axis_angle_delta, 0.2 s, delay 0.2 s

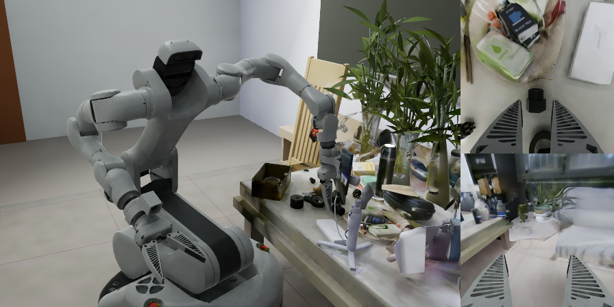R 336 -267 174, 93 -2 -38, -2 -100 0, 119. L 236 553 41, 16 10 -98, -24 -96 -14, 59. Base. Camera 1147 -859 846, -69 64 -34, 68 73 0

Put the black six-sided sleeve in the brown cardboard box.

right position: 0.0 0.0 0.0
left position: 0.1 0.2 -0.8; rotation: 0.97 0.15 -0.18 0.6; gripper: 6.0
base: 0.0 0.0 0.0
